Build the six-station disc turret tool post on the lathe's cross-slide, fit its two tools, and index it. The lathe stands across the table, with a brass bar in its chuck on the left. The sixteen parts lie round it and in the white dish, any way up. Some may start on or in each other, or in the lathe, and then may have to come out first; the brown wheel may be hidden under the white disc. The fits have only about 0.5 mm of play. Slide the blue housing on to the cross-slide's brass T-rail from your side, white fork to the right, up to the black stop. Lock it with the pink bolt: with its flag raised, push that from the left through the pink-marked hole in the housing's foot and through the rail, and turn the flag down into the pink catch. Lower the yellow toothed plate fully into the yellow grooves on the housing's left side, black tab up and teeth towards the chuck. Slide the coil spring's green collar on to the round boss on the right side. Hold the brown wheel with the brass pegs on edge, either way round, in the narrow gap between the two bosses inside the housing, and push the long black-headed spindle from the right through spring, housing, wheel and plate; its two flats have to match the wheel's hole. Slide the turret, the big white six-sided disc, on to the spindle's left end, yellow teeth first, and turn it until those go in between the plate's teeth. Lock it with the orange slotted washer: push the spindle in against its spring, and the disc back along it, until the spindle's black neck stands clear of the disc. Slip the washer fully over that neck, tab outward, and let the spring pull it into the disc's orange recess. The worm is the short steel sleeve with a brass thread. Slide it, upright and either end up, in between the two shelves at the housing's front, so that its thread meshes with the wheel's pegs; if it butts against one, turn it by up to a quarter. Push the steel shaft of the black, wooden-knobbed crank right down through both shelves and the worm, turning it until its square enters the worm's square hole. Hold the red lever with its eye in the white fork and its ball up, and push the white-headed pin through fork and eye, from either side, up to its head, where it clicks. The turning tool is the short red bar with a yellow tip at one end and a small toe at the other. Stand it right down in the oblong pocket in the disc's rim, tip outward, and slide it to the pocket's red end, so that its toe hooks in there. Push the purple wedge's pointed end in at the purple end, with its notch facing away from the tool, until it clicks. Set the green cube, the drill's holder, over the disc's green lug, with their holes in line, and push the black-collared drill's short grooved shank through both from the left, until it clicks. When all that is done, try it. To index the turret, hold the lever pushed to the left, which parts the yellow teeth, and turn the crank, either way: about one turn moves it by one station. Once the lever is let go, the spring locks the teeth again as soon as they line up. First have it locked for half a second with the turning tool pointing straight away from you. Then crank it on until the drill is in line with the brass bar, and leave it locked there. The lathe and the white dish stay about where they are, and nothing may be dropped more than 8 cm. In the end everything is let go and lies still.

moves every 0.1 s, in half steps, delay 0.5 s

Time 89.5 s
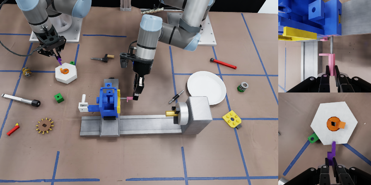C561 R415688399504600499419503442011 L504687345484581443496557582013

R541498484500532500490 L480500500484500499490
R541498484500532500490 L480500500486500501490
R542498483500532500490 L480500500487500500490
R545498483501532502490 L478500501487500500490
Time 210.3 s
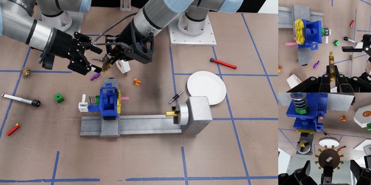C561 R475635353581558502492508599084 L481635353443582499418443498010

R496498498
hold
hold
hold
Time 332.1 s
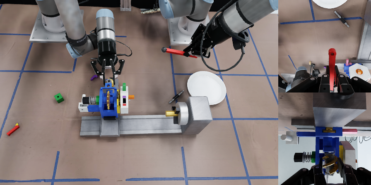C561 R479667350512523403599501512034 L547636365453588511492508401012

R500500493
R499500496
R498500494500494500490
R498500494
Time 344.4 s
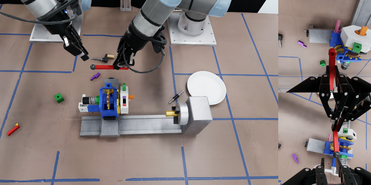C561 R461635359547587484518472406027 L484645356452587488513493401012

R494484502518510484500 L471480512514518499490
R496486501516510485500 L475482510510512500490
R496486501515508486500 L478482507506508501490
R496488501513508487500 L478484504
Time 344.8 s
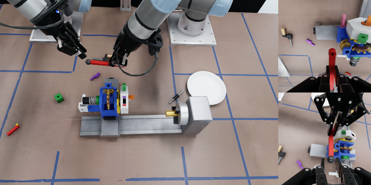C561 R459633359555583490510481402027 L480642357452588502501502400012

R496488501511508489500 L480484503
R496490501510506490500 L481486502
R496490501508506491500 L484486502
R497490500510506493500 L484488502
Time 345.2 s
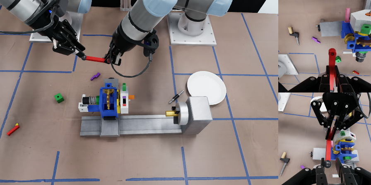C561 R459631359560580493504488401027 L477640359453588510494508400012

R498492501508504494500 L487488503
R498492501508504494500 L487490503502502499490
R498494501506504495500 L488490501
R498494501505504494500 L488492501
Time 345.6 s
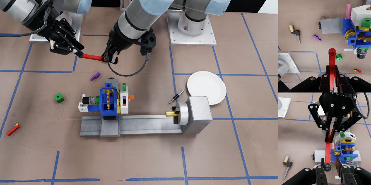C561 R458630359563577495501493400027 L475638359453587510493508401012

R500496500504502495500 L493494500
R499494498504502495500 L494496502
R497494500505504494500 L496498501
R497492500508504494500
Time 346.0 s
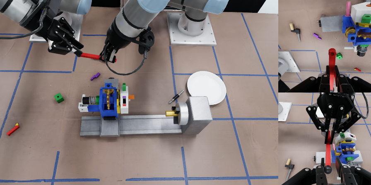C561 R458629359565576497499496400027 L473637359453587511493508401012

R497492500508504494500
R497490500510504493500
R497490500508506491500
R498490501508506491500
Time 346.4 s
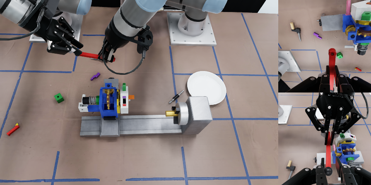C561 R458628359567574497498498400027 L473636359453588511492509401012

R498492501508506491500
R497492502508506491500
R496492501510506493500
R497492500508504494500
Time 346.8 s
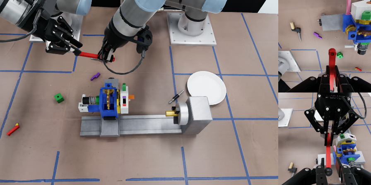C561 R457627359569572499496502400027 L472636359453588511492509401012

R497494500505502496500
R500496500
hold
hold
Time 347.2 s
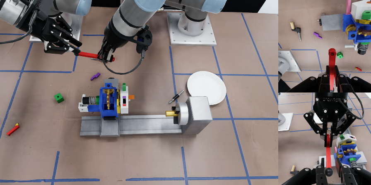C561 R457626360572570499493506400027 L472636359453588511492509401012

hold
R507504500
R513510500
R517516499
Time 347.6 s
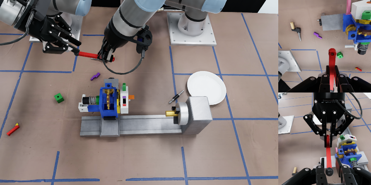C561 R457626360572569500493508401027 L472636359453588511492509401012

R521520501
R521522501502500499500
R516518501
R514516502
R514514502
R514514502
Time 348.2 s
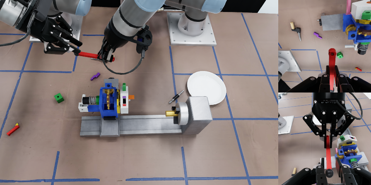C561 R458627359573569500493508401027 L472636359453588511492509401012

R514514502
R513514500
R513512500
R511512501
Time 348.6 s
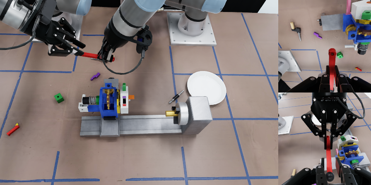C561 R460629359573568500493508401027 L472636359453588511492509401012

R511510501
R508510501
R508510501
R508508501
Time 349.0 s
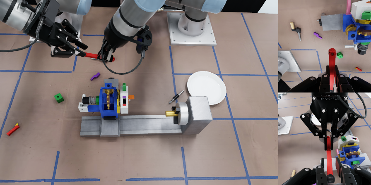C561 R461630359573568500493508401027 L472636359453588511492509401012

R508508501
R506506501
R506506501
R506506501
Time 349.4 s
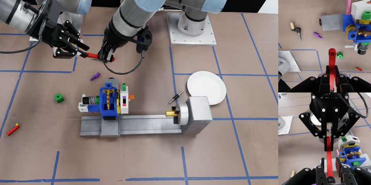C561 R462631359573568500493508401027 L472636359453588511492509401012

R507508502
R507508502
R507508502
R507508502
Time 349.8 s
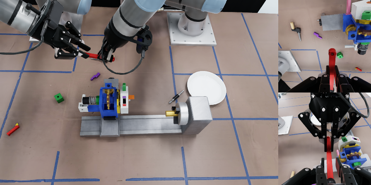C561 R463632359573568500493508401027 L472636359453588511492509401012

R507508502
R506506501
R504504502500500500472
R503504500500500500472
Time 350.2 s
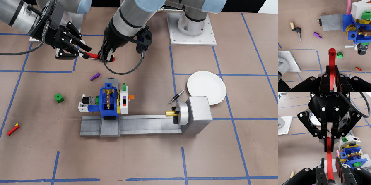C561 R464633359573568500493508401027 L472636359453588511492509401012

R503502500500500500472
hold
R501502502500500500480
R501502502500500500488
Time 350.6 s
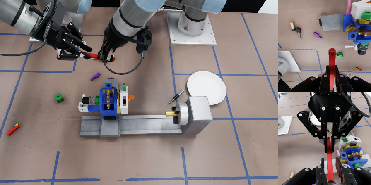C561 R464633359573568500493508401027 L472636359453588511492509401012

R501502502500500500488
R500502500500500500488
R498500501
hold
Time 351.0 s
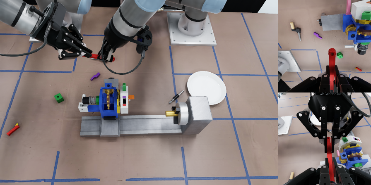C561 R465633359573568500493508401012 L472636359453588511492509401012

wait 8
L500498500500500500516
L500498500500500500516
L500498500500500500517
L500498500500500500517
L509490498500500500510
L513480497
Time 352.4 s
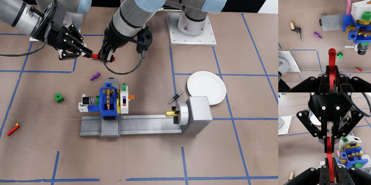C561 R465634359573568500492508401011 L472636359453588511492509401012

L519472495
L519472495
L521468494
L521466494
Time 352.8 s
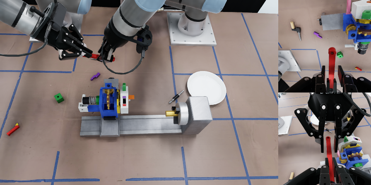C561 R465634360573568500493509401011 L472636359453587511492509401028

L524462495
L521466494
L515476496
L510486497
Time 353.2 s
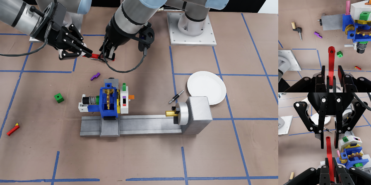C561 R465634360573568500493509401011 L474632359453587511492509401028

L506492498
L504496499
hold
hold
